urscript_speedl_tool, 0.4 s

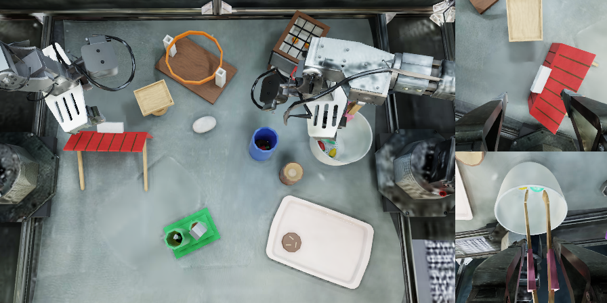R 225 653 211, 40 91 -9, 18 1 98, 28. L -248 663 238, 24 97 10, 39 0 -92, 64. Camera 845, 2 98 21, 100 -2 0

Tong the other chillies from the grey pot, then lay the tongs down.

speedl(in_tool([0.022, 0.000, 0.016, 0.01, -0.10, 0.01]), a=5) # right
rq_move(152) # right
speedl(in_tool([0.000, 0.000, 0.000, 0.00, 0.00, 0.00]), a=5) # left
rq_move(0) # left
